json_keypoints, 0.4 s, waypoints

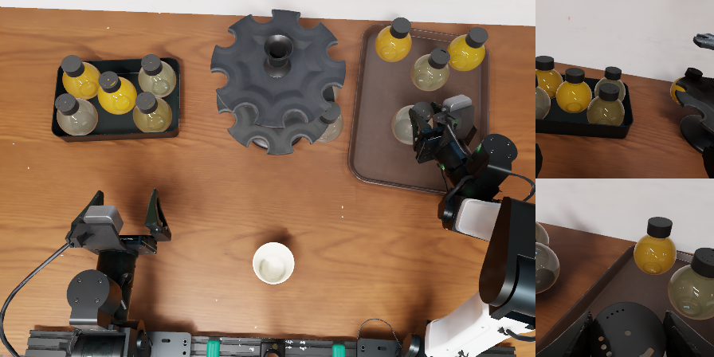R 454 -274 134, 92 33 -22, 34 -94 0, 41. L 243 252 193, 100 1 -8, 2 -99 16, 93. Camera 37 26 905, 33 0 -94, 3 -100 2
{"right": {"points": [343.5, -314.3, 160.7, 443.0, -245.4, 134.1, 464.0, -303.1, 134.4]}, "left": {"points": [123.2, 251.3, 202.2, 243.9, 196.6, 201.6, 241.6, 307.9, 183.5]}}

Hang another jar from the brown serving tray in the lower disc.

{"right": {"points": [270.8, -191.1, 141.5, 358.5, -108.0, 117.5, 386.4, -156.0, 117.1]}, "left": {"points": [123.1, 251.3, 202.3, 243.9, 196.7, 201.8, 241.6, 308.0, 183.7]}}
